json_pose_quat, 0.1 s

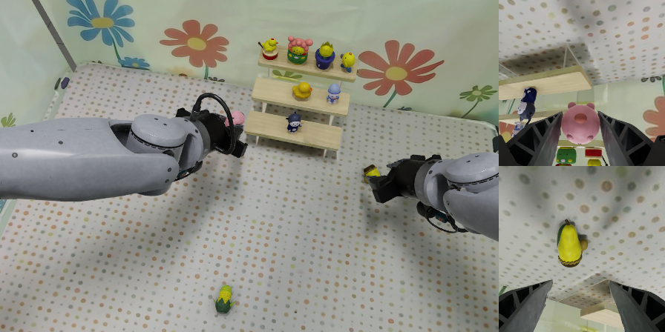R 498 -194 72, 44 38 -81, -65 76 1, 50. L 528 102 132, 68 -33 -66, 40 92 -4, 32. Camera 112 -3 819, 43 8 -90, 18 -98 0
{"right": {"position": [0.498, -0.194, 0.072], "rotation": [0.285, -0.331, 0.893, 0.109], "gripper": 0.050}, "left": {"position": [0.528, 0.102, 0.132], "rotation": [0.400, 0.178, 0.893, -0.103], "gripper": 0.032}}

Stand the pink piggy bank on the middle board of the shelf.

{"right": {"position": [0.496, -0.215, 0.068], "rotation": [0.272, -0.332, 0.897, 0.104]}, "left": {"position": [0.586, 0.065, 0.144], "rotation": [0.410, 0.127, 0.900, -0.082], "gripper": 0.013}}
